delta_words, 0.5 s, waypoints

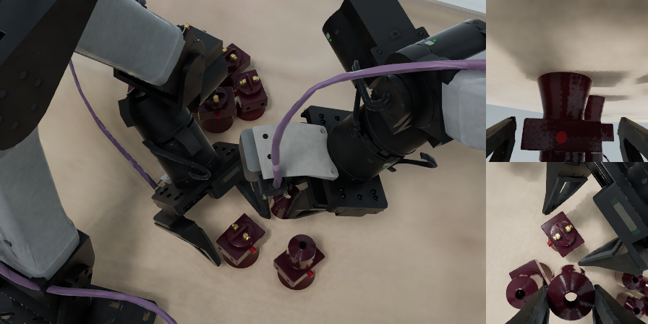R 54 588 269, -50 86 -5, -19 -5 98, 28. L -5 671 262, 49 70 -52, 70 2 71, 74. Camera 711, 0 89 46, 100 0 0

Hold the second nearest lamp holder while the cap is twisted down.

R left 18 down 6 near 7 tipaway 2 cw 2 close 28 L left 2 up 4 near 1 tipnear 1 tipright 2 open 1
